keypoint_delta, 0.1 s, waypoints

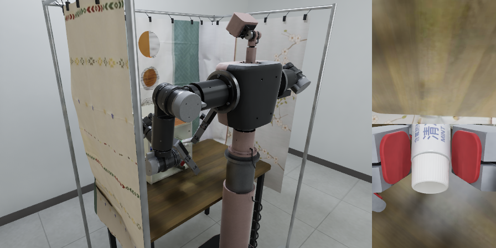R 46 555 1239, -49 87 5, 23 8 97, 23. L 20 700 1180, 41 84 35, -65 1 76, 106. Camera 805, 0 34 94, 100 0 0

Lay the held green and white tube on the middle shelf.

R479501493485493517501495521 L499500500503500501501499500
